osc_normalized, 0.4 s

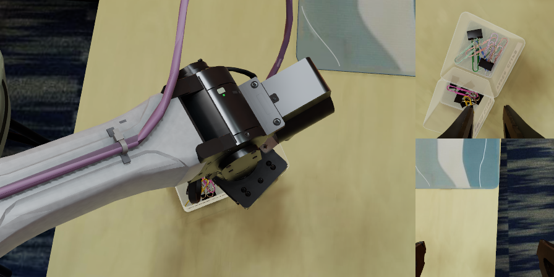R 279 -358 305, 48 -1 -88, 0 -100 1, 90. L 220 -39 103, 7 -12 -99, -65 -76 4, 25. Camera 60 -12 789, 27 2 -96, 6 -100 0

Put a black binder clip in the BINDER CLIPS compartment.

[0.000, 0.000, 0.000, 0.000, 0.000, 0.000, -1.00, 0.096, -0.085, -0.030, 0.116, 0.185, -0.347, 0.47]
